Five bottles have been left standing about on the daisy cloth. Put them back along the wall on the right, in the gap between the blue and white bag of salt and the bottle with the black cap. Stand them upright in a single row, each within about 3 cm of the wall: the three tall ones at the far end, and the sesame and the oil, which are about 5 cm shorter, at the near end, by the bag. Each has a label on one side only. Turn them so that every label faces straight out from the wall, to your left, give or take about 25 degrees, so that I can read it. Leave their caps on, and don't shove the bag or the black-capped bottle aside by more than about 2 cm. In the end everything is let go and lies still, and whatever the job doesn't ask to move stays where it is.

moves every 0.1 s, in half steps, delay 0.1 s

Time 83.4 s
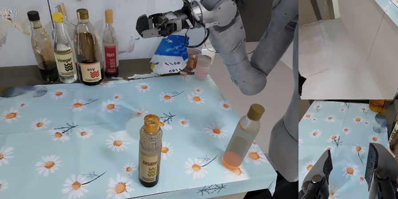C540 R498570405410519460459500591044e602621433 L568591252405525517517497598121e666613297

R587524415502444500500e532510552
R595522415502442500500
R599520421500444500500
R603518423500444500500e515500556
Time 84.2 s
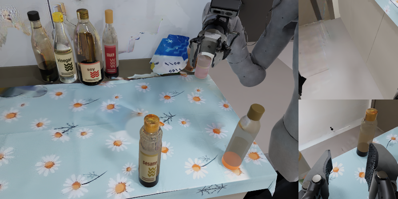C540 R540573370471513405404499529044e607622450 L568591252405525517517497598121e666613297

R605510433500446500500e468484544
R593516443504452498500
R566510461502466500500
R540508476502478500500
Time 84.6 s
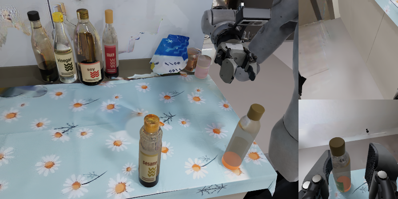C540 R560573358506512401400499494044e603620455 L568591252405525517517497598121e666613297

R516508488502490498500e486492514
R504508496e492494516
R498510500
R500508500
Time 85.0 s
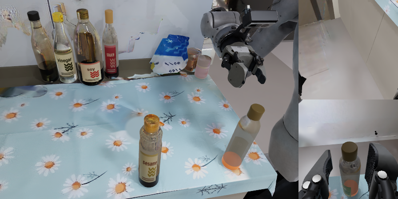C540 R564573356513511401401499487044e600619456 L568591252405525517517497598121e666613297

R500508500
R500508500
R500506500
R500504500
hold
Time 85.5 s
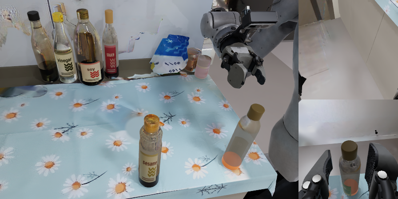C540 R564574356513512402401499487044e600619456 L568591252405525517517497598121e666613297

hold
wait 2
R502512486500500500518
R504524472500500500518
R509540446498500500511
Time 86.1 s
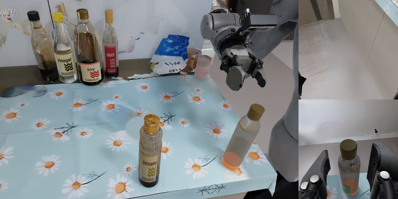C540 R564576354512513402401499487054e601620455 L568591252405525517517497598121e666613297

R511550428
R513540442e518510470
R510522464e506504486
R504510484
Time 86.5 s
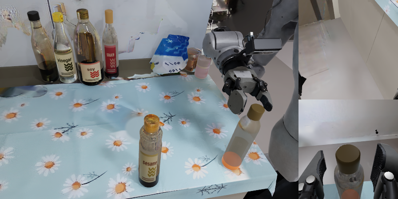C540 R565584343512512401401499488061e606622449 L568591252405525517517497598121e666613297

R502502494
hold
hold
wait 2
R500498500500500500460
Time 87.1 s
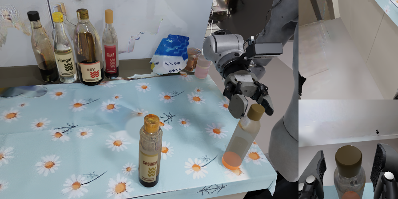C540 R565585342512512402401499487061e606622448 L568591252405525517517497598121e666613297

R500498500500500500460
R500498500500500500460
R500498500500500500469
R500498500500500500469
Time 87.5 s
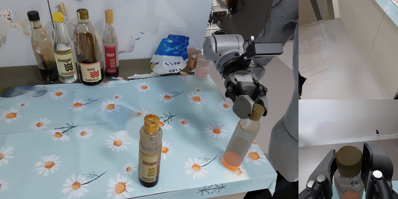C540 R565585342512512402401499487031e606622448 L568591252405525517517497598121e666613297

R500498500500500500469
R500484500
R500470500
R490468506498504502490
